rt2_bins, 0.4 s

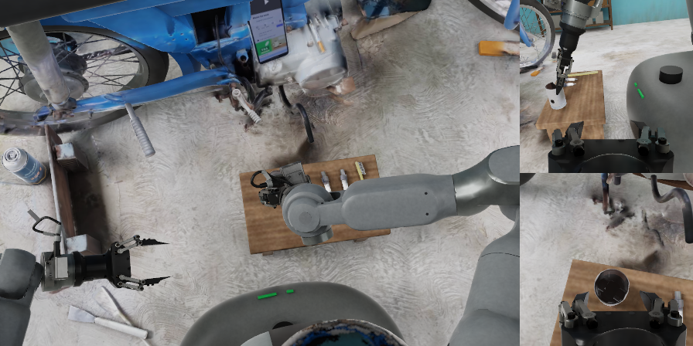R 433 -40 242, 42 8 -91, 20 -98 1, 74. L 288 228 313, 2 -90 -43, -100 3 -9, 67. Camera 116 55 1483, 27 -4 -96, -14 -99 0

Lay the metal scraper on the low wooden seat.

0 118 62 162 128 128 128 58 100 194 65 182 125 100 118
